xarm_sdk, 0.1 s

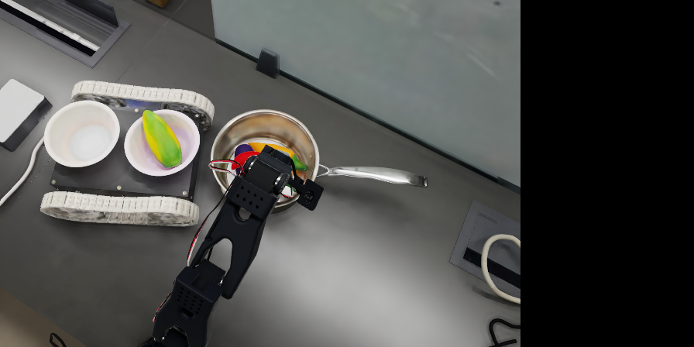R 328 29 68, 36 20 -91, 93 -6 35, 26. Camera 99 -63 667, 32 15 -93, 50 -87 3
arm.set_servo_cartesian([327.8, 29.0, 67.5, 159.0, -12.2, 90.9])
arm.set_gripper_position(215)

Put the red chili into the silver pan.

arm.set_servo_cartesian([329.5, 24.1, 48.7, 161.1, -12.9, 89.5])
arm.set_gripper_position(0)
